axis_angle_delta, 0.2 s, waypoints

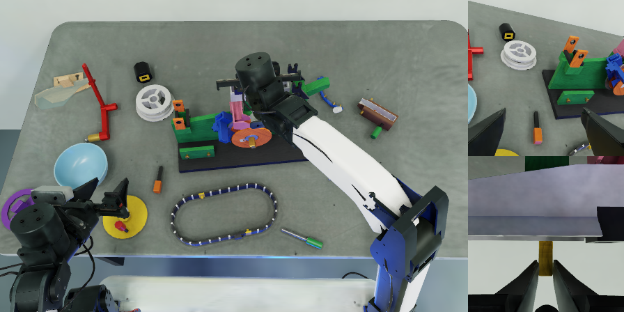R 498 -20 257, 88 10 -46, -11 99 1, 12. L 239 270 202, 87 -24 -43, -11 -95 29, 69. Camera -2 7 851, 43 2 -90, 2 -100 -1

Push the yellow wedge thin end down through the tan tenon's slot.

right position: -0.3 -0.1 -2.3; rotation: -0.53 0.84 0.10 4.5; gripper: 0.0
left position: 0.0 0.0 0.0; rotation: -0.12 -0.47 -0.88 0.6; gripper: 7.0
